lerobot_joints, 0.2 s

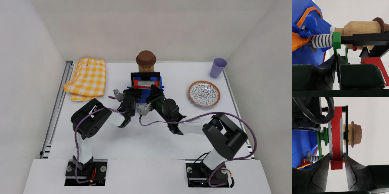R joints 44 93 37 54 7 -88, 372 -29 193, 80 60 -5, 7 -1 100, 31. L joints -39 115 45 66 -34 -93, 437 38 132, 100 -8 -6, 6 0 100, 5. Camera -139 -17 935, 53 2 -85, 1 -100 -2
{"right_j1.pos": 43.6, "right_j2.pos": 93.0, "right_j3.pos": 36.8, "right_j4.pos": 53.7, "right_j5.pos": 6.6, "right_j6.pos": -87.9, "right_grip.pos": 33, "left_j1.pos": -39.0, "left_j2.pos": 115.0, "left_j3.pos": 45.4, "left_j4.pos": 66.1, "left_j5.pos": -34.1, "left_j6.pos": -92.8, "left_grip.pos": 5}

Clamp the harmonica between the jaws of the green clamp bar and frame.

{"right_j1.pos": 43.3, "right_j2.pos": 93.4, "right_j3.pos": 36.7, "right_j4.pos": 53.8, "right_j5.pos": 6.1, "right_j6.pos": -87.9, "right_grip.pos": 0, "left_j1.pos": -39.7, "left_j2.pos": 116.1, "left_j3.pos": 44.7, "left_j4.pos": 62.5, "left_j5.pos": -33.9, "left_j6.pos": -91.6, "left_grip.pos": 0}
